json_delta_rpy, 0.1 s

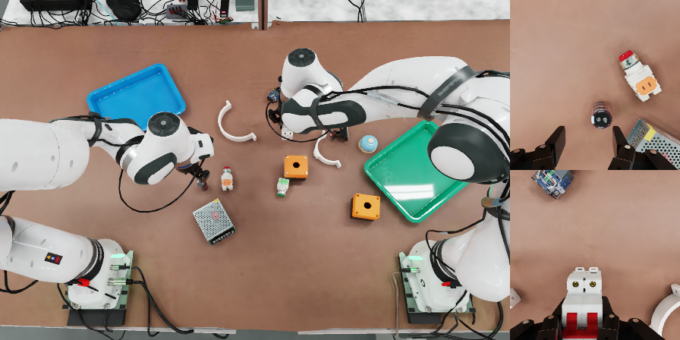R 461 -83 74, -1 -1 -100, 3 -100 1, 38. L 263 228 102, -1 0 -100, -48 -88 0, 57. Camera -76 2 1064, 35 3 -94, 1 -100 -3

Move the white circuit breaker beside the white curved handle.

{"right": {"position": {"x": -1.0, "y": 1.8, "z": -1.0}, "grip": 0.00}, "left": {"position": {"x": -1.4, "y": -1.2, "z": -2.2}, "rotation": {"roll": 0.1, "pitch": 0.0, "yaw": -0.5}}}
